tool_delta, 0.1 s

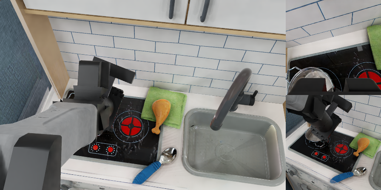R -104 593 325, 4 79 61, 93 20 -31, 5. Camera 679, 0 83 56, 100 0 0

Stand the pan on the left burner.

R499500500500499500519
